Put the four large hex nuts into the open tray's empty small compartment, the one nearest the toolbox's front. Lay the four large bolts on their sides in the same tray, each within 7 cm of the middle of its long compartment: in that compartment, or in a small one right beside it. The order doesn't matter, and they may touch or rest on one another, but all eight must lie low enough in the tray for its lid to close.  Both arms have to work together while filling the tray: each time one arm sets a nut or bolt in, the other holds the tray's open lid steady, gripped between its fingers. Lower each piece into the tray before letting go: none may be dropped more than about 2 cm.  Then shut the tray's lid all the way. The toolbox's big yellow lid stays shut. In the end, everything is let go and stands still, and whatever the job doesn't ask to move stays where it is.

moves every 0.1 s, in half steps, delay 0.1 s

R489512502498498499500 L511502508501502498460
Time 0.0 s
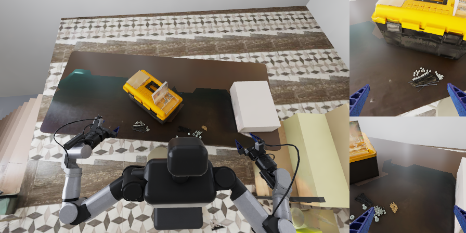C566 R615750328462527589592500539104e613702211 L409749348529557577593502463104e397716231

R479522502497498498500 L520502517502504497460
R459540505492496497500 L539502531505506494460
R448556507491494496500 L554504542506508492472
R431572507489492495500 L572508554507512490485
R420582509487492493500 L582508564509514487495
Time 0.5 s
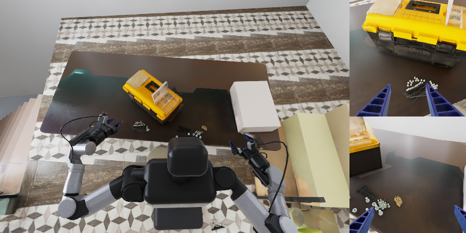C566 R606760329461533586591499542104e616703214 L419750356536552577591499458045e394716237

R410586509485490494500 L588510569509514484500
R409588510485490494500 L590510570509514484500
R409590510485490494500 L592510571511514485500
R408590508485490494500 L590510573509514484500
R408590508486490492500 L587510571508514486500
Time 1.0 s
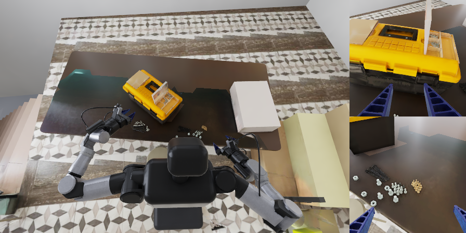C566 R585784332458548577587498549104e627707228 L442753374552539576584491447043e390716257

R408590508485490494500 L586508569509514487500
R409588506485488494500 L574506558508512489500
R414586507486488492500 L561504549507510490500
R425574508489492495500 L542500538505506494500
R435562507491494496500 L528502526504504495500
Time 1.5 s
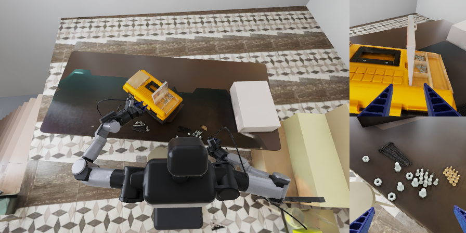C566 R563807335456560567583499556104e636723254 L461755389564528572577486437043e394729276

R456546506492494497500 L515500513
R469530505494496498500 L505502504
R488516503
R494504501
hold
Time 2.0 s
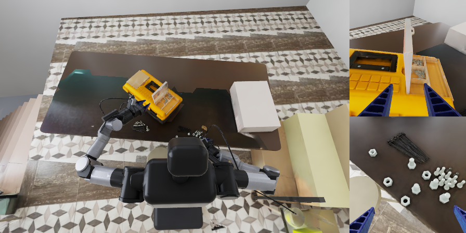C566 R554816336455564562581501559104e633734264 L464755391565526571576486436043e396732280

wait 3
R502502504496498495495 L506500509
R504504508490496490495 L513500517
R505502516483492483490 L523500526
R508502520476490475490 L527502534
R509500529471488469490 L530502537
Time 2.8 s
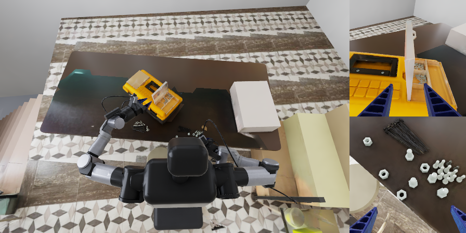C566 R556819337462578549579499562092e631731278 L468755397565526572576486436043e398733285

R511500533464486464490 L532504538
R512500541464486461490 L525502530
R513502544465486463490 L516502522
R513504539464488461490 L507502510500502500495
R518504540464488461490 L504502501500502500495
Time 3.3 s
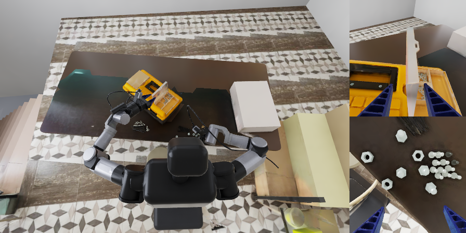C566 R559821343486598516570498571076e620730304 L473756403565525571575486436042e402734292

R514504535469490468490 L500500500498500499490
R515504531474494471490 L500500500498500499490
R512504518478496479490 L500500500500500500490
R508502516488498486490 L500500500500500500490
R507502507495500494490 L501500498500500500490
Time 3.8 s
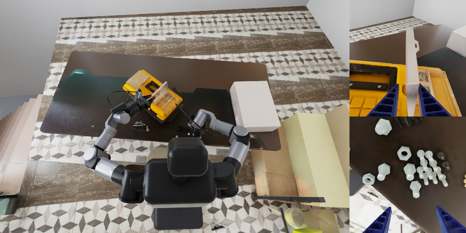C566 R562822349513599490563500578056e600733321 L473756404565526571575486436023e402735292

R502500501498500499490 L501500498500500500490
R502500501500500500490 L501500498500500500491
R502500501500500500490 L500500497499500502493
R502500501500500500490 L500500497499500502494
R500500500500500500490 L501500498502502501495
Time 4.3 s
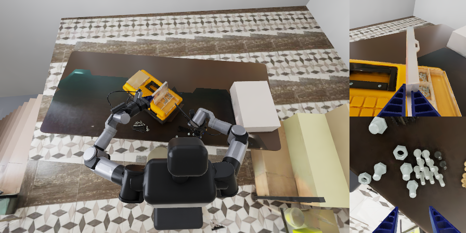C566 R563822349513599489563500578040e598733322 L473756403565526571576486436007e402734292

R500500500500500500490
R500500500500500500491
R500500500500500500494
hold
hold
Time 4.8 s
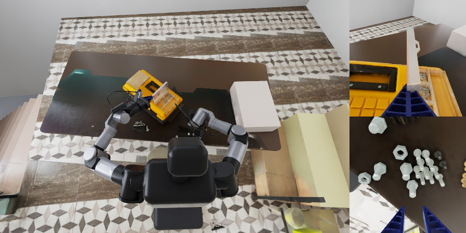C566 R563822349513598489563500578025e598734322 L473755403566526571575487435002e402734292

hold
R499508502
R500516500
R501532498
R500542497
R500534497
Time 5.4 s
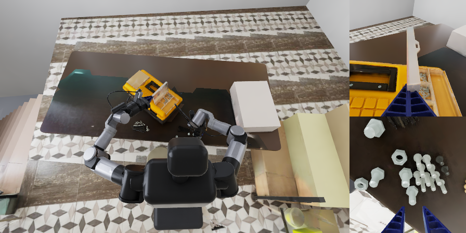C566 R562826350513599489563500578025e597735321 L473755403566526571575487435002e402734292

R501524498
R502512501500502500476
R501504498500502500476
R500500500500500500489
R500500500500500500492
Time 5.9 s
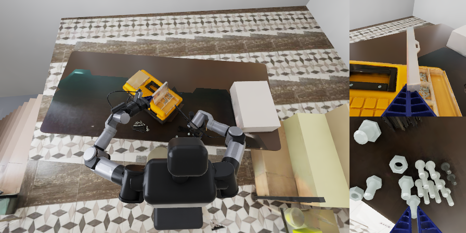C566 R563830349513598489563500578009e596737321 L473755403566526571575487435002e402734292

R500500500500500500492
R500500500500500500492
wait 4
R500488500
R500476500
R496448505
R495428506
R471416533515500516492
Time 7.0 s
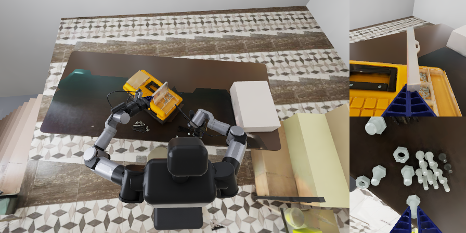C566 R562821349514598488563501578009e599734321 L473755403566526571575487435002e402734292

R450410555528500533492
R436408567533500539492e549456486
R432410570533500539492e541464485
R433410572533500539492
R433410572534502542492
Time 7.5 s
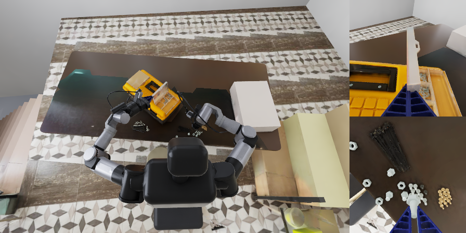C566 R548800365484598513563500577009e608726319 L473755403566526571575487435002e402735292

R434412571534500542492
R434412571533500539492
R429422577534502542492
R424434581537502544492
R421460581536502543492e481564489
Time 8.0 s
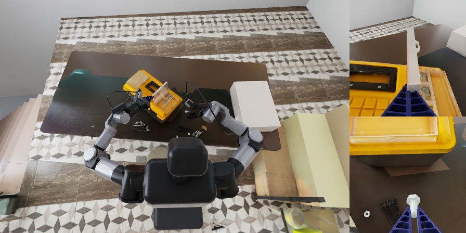C566 R530777385450575542564499577009e612726315 L473755403566526571575486435002e402735292

R416478582534500542492e463580493
R430498570526502536492
R447508560520502530492
R465512541515502521492
R478514526509502511492
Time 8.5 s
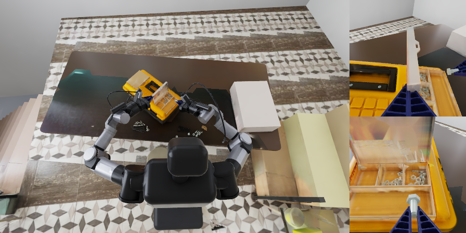C566 R511773403430542558564500577009e604741313 L473755403566526571575486435002e402735292

R489508512504500505492
R498502503
hold
hold
hold
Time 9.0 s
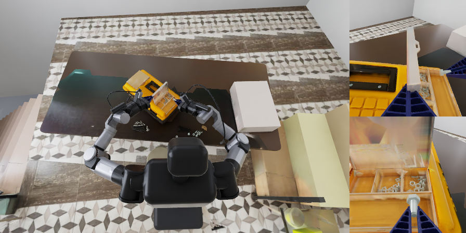C566 R509775405429538560564500577009e601744314 L473755403566526571575486435002e402735292

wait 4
R493506507
R485510514
R483520510
R489526509
R495528504
R497524500
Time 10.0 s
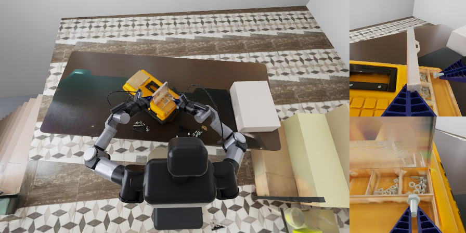C566 R506779408429537560564500577009e598745315 L473755403566526571575486435002e402735292

R498514499
R498508499
hold
hold
hold
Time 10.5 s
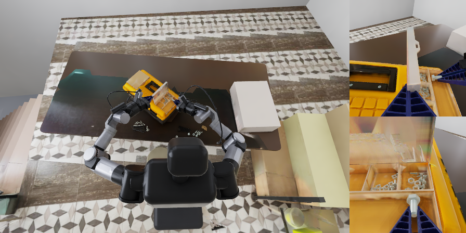C566 R506781408429538560564500576009e597746315 L473755403566526571575486435002e402735292

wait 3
R500500500500498500516
R500500500500498500516
R504500501500500500512
hold
hold
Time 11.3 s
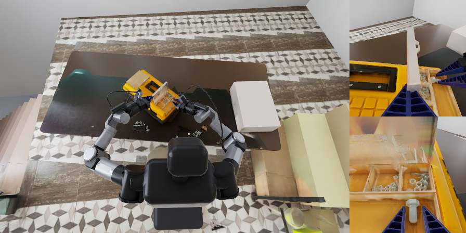C566 R506781408428537559564500577024e598745315 L473755403566526571575486435002e402735292

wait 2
R504490498
R506478495
R518460481496502495500
R531448468491504491500
R552454439480506480500
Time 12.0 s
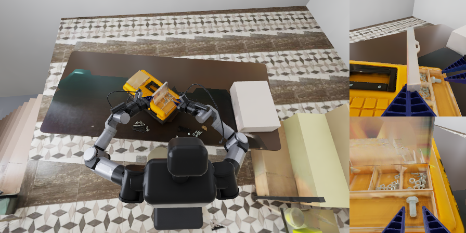C566 R510774404431542559565501576024e602741315 L473755403566526571575486435002e402735292

R568472413465508470500
R567494408463508466500
R562518407465508467500
R558550409460510463500
R554566415455510460500
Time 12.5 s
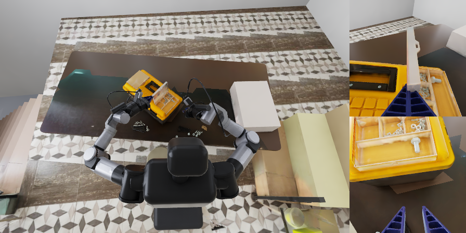C566 R527776383452575544573506569024e610731315 L473755403566526571575486435002e402735292

R548576416457510461500
R549584419458512462500
R550590418458512462500e456524520
R549590419458512462500e453526518
R547590421457512464500
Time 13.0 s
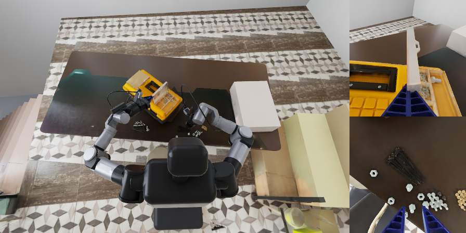C566 R540798360486598511581505558024e602731321 L473755403566526571575486435002e402735292

R548586424459512465500
R534578446472508474500
R521572468483504485500
R512552487493504493500e486504505
R506536495e495492506
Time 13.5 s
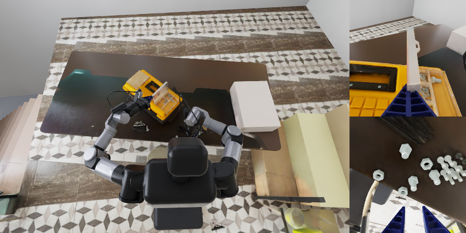C566 R548819346508599485586501552024e591738323 L473755403566526571575486435002e402735292

R505514504
R503504500
hold
hold
R502508501
R502516501
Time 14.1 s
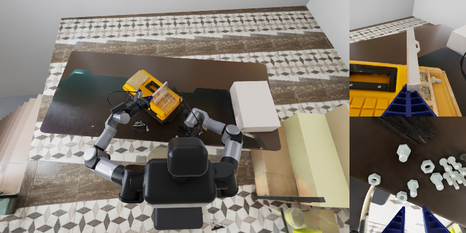C566 R549822346509598485586500551024e591737323 L473755403566526571575486435002e402735292

R500532500
R498542499
R502536497
R502524497
R501512498500500500476
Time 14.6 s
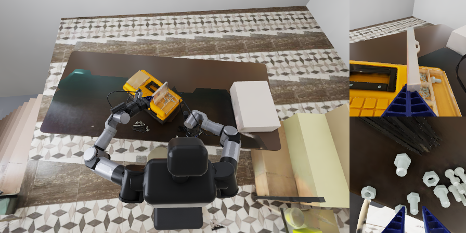C566 R549830346509598485586500551024e589740322 L473755403566526571575486435002e402735292

R500504500500498500476
R502502501500498500490
R500502500500500500492
R500500500500500500492
R500500500500500500492
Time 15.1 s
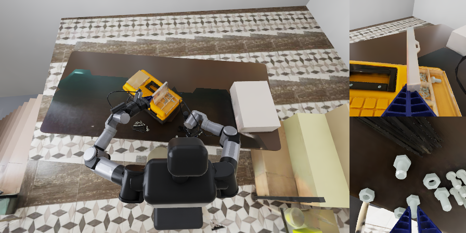C566 R549830346509598485586500551009e589740322 L473755403566526571575486435002e402735292

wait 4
R500490500
R500478500
R499452502
R498434503
R479418529515496513492
R465410549528492523492
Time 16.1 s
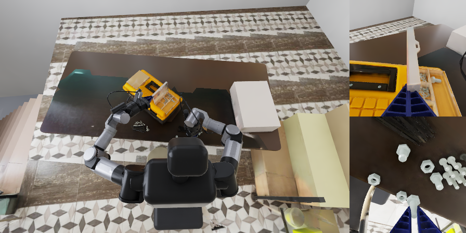C566 R548820346507599487586501551009e592736323 L473755403566526571575486435002e402735292

R453406562535488530492
R445406566540488534492
R445406569541488535492
R446408565540488534492
R447408566540488534492
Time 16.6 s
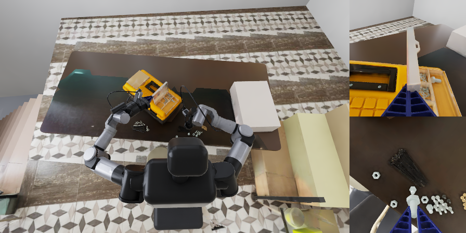C566 R534793365476594523579506561009e605727320 L473755403566526571575486435002e402735292

R446408567541488535492
R448420568543488536492
R445430566545488537492
R438452571539490535492
R431468578535490533492
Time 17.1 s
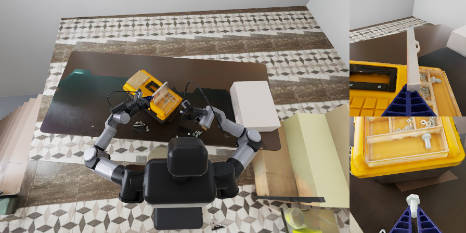C566 R520774382446569549570504571009e611728315 L473755403566526571575486435002e402735292

R432498577533492529492
R437520573532492528492
R450534555519494518492
R464534543510498510492e455538507
R477526525506500505492e468526504
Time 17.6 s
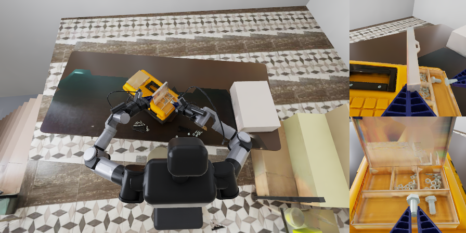C566 R503775400429539559564500577009e603741315 L473755403566526571575486435002e402735292

R491530513
R496528505
R498524499
R501514498
R500506500
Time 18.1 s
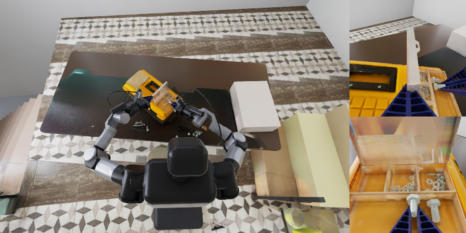C566 R501781402429537560564500577009e599745315 L473755403566526571575486435002e402735292

hold
hold
hold
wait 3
R500500500500500500516
R500500500500500500516
